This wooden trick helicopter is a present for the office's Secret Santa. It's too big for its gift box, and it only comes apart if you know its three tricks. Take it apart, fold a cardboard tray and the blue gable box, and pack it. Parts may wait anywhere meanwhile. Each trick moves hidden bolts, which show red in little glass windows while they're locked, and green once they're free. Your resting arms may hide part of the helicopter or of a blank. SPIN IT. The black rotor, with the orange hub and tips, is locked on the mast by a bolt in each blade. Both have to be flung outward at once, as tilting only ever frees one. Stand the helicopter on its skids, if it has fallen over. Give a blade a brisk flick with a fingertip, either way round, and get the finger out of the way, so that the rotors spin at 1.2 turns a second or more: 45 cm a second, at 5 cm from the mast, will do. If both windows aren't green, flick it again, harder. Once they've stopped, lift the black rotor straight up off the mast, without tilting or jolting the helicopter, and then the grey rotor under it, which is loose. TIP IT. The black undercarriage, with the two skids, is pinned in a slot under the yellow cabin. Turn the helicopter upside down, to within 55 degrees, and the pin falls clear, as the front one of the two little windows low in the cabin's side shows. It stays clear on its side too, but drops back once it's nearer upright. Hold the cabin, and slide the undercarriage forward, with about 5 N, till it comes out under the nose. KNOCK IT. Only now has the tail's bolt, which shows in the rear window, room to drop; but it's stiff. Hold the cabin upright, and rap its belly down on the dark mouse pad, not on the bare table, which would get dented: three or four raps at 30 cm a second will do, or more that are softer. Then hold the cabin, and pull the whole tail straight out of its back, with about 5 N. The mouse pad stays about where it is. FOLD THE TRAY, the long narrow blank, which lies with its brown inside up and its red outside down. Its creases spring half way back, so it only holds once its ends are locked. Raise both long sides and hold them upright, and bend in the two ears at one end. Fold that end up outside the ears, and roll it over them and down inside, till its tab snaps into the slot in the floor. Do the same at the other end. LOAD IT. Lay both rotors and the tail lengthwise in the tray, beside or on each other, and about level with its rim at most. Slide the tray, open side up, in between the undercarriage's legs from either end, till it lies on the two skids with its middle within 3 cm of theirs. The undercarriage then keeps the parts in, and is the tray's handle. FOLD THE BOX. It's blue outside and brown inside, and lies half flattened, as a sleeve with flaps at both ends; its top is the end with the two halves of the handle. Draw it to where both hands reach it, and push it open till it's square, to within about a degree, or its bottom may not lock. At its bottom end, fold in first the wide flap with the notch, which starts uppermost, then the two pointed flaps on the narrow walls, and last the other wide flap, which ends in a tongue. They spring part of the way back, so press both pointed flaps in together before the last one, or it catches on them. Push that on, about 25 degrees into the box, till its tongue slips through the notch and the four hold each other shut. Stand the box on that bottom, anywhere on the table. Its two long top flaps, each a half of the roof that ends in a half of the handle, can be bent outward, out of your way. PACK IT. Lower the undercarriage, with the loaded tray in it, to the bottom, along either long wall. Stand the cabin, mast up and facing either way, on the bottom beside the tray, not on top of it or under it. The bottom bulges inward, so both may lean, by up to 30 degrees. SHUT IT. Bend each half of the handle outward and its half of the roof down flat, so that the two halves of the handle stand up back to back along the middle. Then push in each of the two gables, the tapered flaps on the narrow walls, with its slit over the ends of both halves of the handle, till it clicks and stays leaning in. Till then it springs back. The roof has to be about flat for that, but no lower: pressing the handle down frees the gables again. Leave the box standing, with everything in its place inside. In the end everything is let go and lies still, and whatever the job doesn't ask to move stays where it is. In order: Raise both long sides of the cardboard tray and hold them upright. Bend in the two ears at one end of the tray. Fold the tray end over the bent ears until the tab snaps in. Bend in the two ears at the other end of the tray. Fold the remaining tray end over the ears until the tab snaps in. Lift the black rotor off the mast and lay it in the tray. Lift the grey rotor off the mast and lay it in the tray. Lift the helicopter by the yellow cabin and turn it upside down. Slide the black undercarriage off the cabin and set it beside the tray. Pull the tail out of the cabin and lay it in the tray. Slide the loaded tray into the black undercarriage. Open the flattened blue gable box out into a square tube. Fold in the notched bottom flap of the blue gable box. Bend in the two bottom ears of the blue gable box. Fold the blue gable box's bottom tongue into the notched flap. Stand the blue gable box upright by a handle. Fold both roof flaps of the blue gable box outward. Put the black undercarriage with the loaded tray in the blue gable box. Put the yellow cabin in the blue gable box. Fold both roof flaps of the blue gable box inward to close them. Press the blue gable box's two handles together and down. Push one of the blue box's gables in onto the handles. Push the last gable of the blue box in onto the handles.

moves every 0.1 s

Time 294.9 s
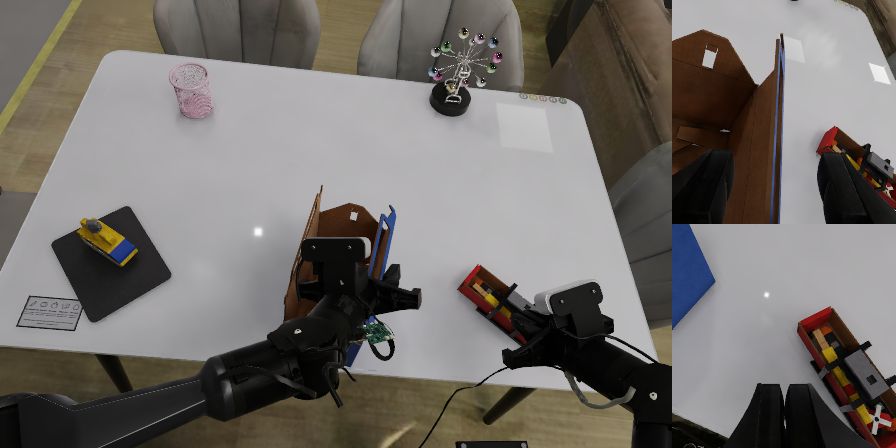C559 R580655308479574564595499532000 L525644320543557570589461477044

L499495503
L499495502
L498495502
L498495503
L498495503
L498495502
L499495502
L498495503
L498495503
L498495503
L499495502
L499495502
L498495502
L498495503
L498495503
L498495503
L499495502
L499495502
L499496502
L499496502
L499496502
L499496501501500499494
L499496501501500499494
